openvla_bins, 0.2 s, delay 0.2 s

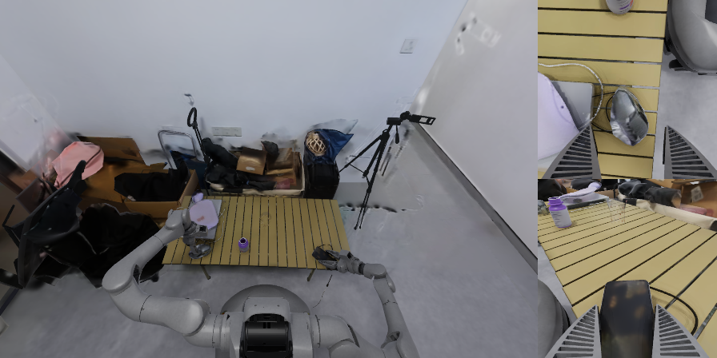R 338 476 1320, -62 3 79, 65 -55 53, 75. L -418 381 1263, -2 62 79, 5 79 -62, 96. Camera 1340, 2 -67 -74

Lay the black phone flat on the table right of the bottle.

95 109 145 128 128 128 144 128 128 128 128 128 128 208
